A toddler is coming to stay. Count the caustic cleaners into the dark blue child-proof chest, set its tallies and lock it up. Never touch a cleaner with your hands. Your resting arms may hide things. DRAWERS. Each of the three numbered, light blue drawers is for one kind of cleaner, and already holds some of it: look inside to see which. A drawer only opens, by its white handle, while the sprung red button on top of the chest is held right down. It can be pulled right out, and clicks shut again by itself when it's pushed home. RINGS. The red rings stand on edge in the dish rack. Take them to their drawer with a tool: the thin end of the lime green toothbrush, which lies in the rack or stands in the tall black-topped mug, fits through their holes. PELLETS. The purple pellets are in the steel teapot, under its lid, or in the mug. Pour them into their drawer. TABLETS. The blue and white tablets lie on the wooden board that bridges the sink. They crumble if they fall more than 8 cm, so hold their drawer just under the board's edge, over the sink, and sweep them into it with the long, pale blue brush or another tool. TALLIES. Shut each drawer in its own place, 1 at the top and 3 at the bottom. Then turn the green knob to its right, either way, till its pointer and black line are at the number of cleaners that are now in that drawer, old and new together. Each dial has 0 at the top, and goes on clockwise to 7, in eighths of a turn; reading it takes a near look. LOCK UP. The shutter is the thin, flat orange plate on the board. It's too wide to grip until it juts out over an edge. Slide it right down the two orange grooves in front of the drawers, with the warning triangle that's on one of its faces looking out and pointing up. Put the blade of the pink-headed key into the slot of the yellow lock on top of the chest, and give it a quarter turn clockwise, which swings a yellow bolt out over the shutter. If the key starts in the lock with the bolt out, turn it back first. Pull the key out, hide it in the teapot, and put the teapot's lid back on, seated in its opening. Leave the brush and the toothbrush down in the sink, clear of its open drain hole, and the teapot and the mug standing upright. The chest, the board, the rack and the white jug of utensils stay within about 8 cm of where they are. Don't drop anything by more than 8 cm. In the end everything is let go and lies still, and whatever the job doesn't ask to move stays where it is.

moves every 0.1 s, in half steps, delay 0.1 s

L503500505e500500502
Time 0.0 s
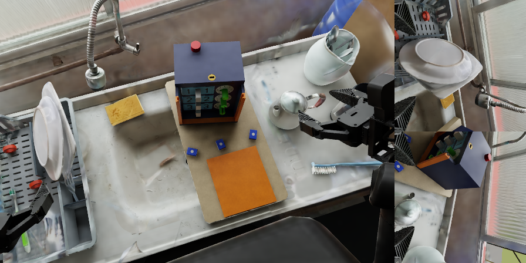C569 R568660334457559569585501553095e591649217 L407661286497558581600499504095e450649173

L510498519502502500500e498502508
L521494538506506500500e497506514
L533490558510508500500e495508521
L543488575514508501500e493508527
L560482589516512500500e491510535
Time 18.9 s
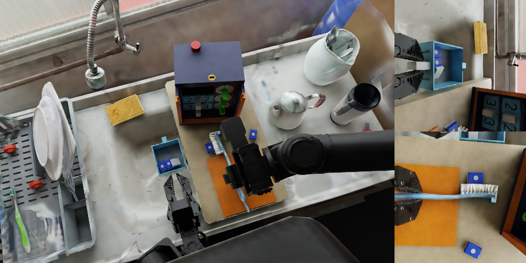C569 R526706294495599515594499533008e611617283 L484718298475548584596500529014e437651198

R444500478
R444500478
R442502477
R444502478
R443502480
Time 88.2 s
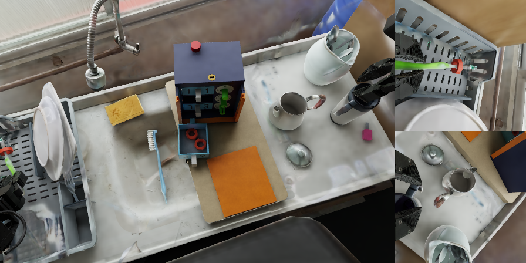C569 R604666344470594517547500588039e640570259 L371704294464571561586499552015e389596193

L545448384500510500490
L554450384498512500490
L556450392498514500490
L558454399498514500490
L567460420500518502490
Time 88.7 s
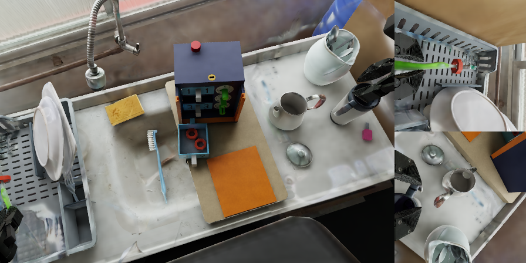C569 R604666344470594517547500588039e640570259 L382689268470569566591500542015e390575177

L578464435500524502490
L591468459500530502490
L597472477499532504490
L611478503500538506490
L617482517500542508490
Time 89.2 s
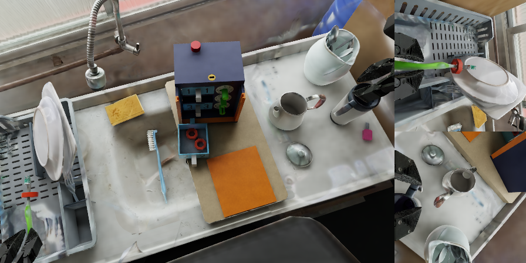C569 R604666344470594517547500588039e640570259 L405680257486568572599504516015e393563173

L622480530502544509490
L627480538502546509490
L625482544502548509490
L624482549504550509490
L612490565507550512490
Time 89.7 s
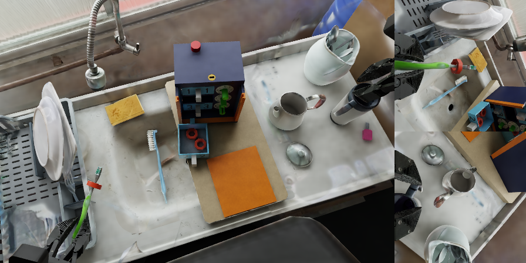C569 R604666344470594517547500588039e640570259 L437677264511568572596513474015e391568176

L602496577509552515490
L586506594510552519490
L572514607513552522490
L558524615515552522490
L551532618513552524490
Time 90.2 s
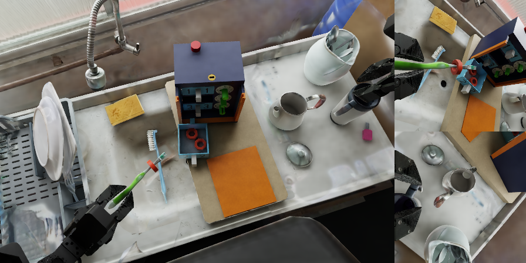C569 R604666344470594517547500588039e640570259 L460681284534568565568530433015e388590189

L536524597512542526490
L524510576514532526490
L519506554518532535490
L518502546522534545490
L516498535520532542490
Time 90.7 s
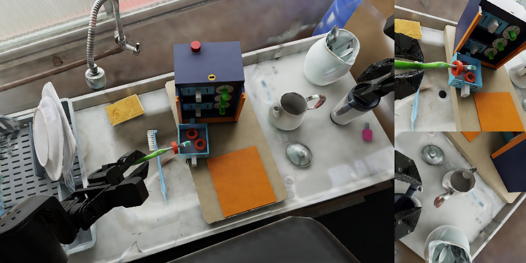C569 R604666344470594517547500588039e640570259 L468686304536570561527555421015e392608205

L517494529519528538490
L512496526517526539490
L513498524517528539490
L510496525519526540490
L508498525517524539490
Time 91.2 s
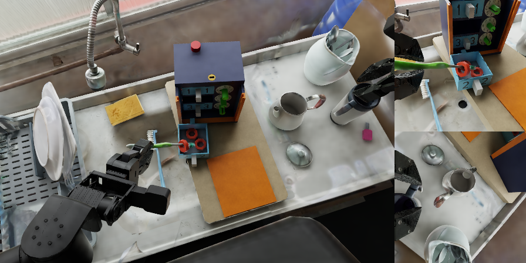C569 R604666344470594517547500588039e640570259 L471684311526570566482571432015e395611216

L515492514512520534490
L514486510509514531490
L517482504507510529490
L520478503508510527490
L520480503508512527490
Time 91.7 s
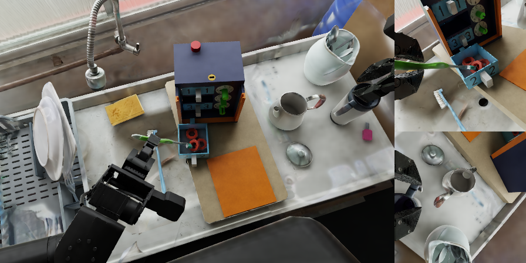C569 R604666344470594517547500588039e640570259 L474681314514570570452567443015e398612227

L519480505507512529490
L509488504506506518490
L503496505
L479480501
L465458500
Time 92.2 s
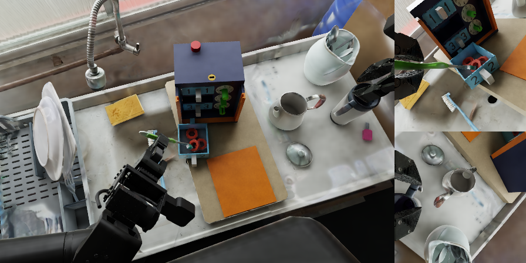C569 R604666344470594517547500588039e640570259 L477678313508569572438561450015e401611233

L456442502
L458440502
L474460504
L492482506
L501496504
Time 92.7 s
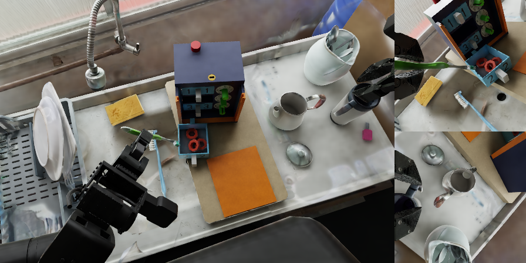C569 R604666344470594517547500588039e640570259 L469668313508568572438561450015e395604226

L499496504
L499496504
L499496504
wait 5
L499514489497474479490
L496528476496450458490
L508546459492444451490
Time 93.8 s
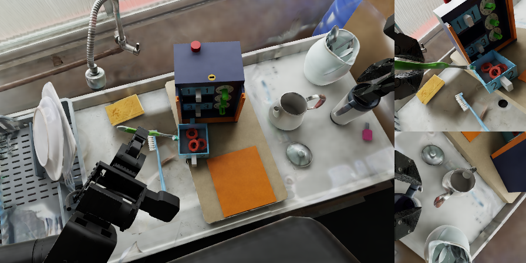C569 R604666344470594517547500588039e640570259 L467668313505567574453567443015e397608226

L508548459490444450490
L510544461492444451490
L505542462492444451490
L507544463492444451490e582620403
L501544461492440451490e608624372
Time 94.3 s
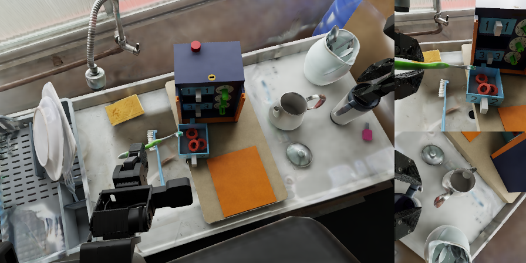C569 R604666344470594517547500588039e640570259 L467677306497570572519571432015e411630221

L495562455490438450490
L492558459490438450490
L488556466491436452490
L486560472493434455490
L485562476494434457490e680518423
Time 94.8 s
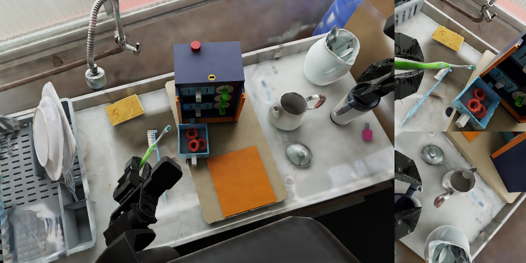C569 R604666344470594517547500588039e640570259 L465688300491575565577547457015e442652196

L483564479496434460490e685498445
L480574481494432459490
L477574484493430461490
L468570494497426462490
L467580498498416458490e469504509
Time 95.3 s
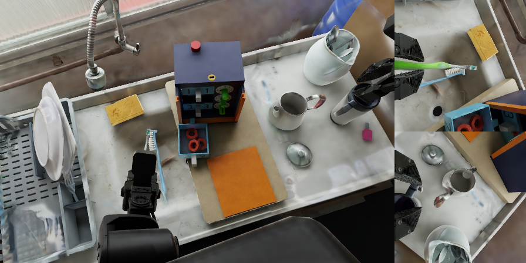C569 R604666344470594517547500588039e640570259 L463702298485580558598519499015e470653187

L472610495496418460490e468502502
L474640487494420459490e471502501
L476670480490434467490e462502503
L482686475488456481490
L489636477490488500490
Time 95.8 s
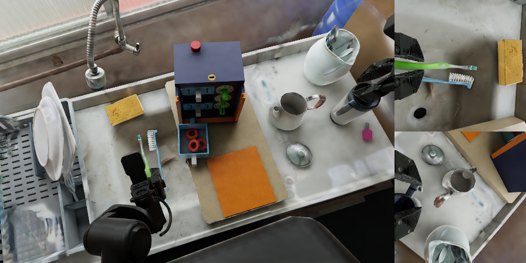C569 R604666344470594517547500588039e640570259 L462727300481584551593498538015e464654189

L514576495e465502518
L506534501e464502512
L497512497
hold
hold
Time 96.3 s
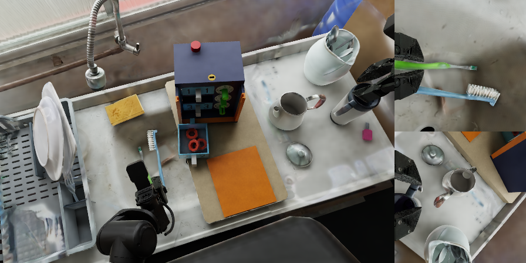C569 R604666344470594517547500588039e640570259 L462742299480585549592499540015e459654191

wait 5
L500510500506500501490
L500520498514500503490
L505520489506500501515
L505512487498500500515e465498501
L497446497498500500513e446494495
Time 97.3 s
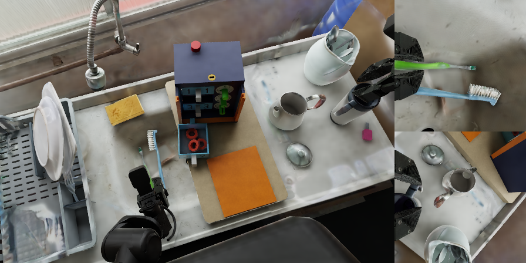C569 R604666344470594517547500588039e640570259 L462744298479582553591498541020e458654189

L488392497496504501506
L490360506
L484364498499500498500
L500376500504504499500e464494497
L515384508514508503500e458492496
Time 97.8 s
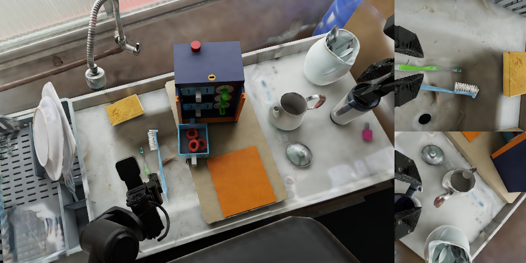C569 R604666344470594517547500588039e640570259 L461717296480584550592498539029e450653186

L557414512529522509500
L595434517543530511500
L629460505547538510500
L642470509551542511500
L643504498533532510500
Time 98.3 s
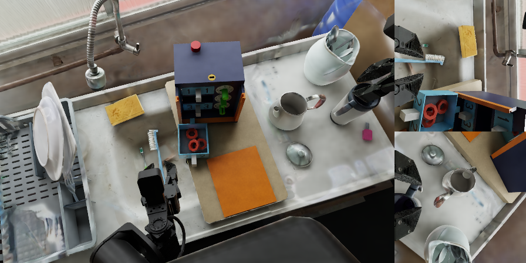C569 R604666344470594517547500588039e640570259 L479696303487558580598497517029e442649180

L639528495517520506500
L584516502510510500500e527514523
L529508499e501504513
L497500503
hold
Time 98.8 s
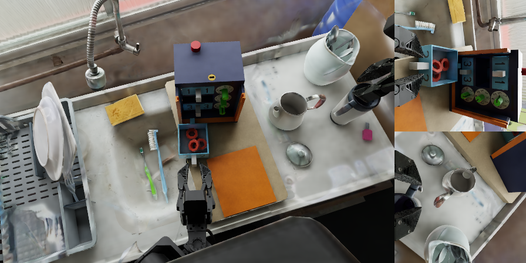C569 R604666344470594517547500588039e640570259 L499698302496546588600500505029e445651182

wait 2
L501520513
L501538521
L500534527
L497524528
L497510520500500500470
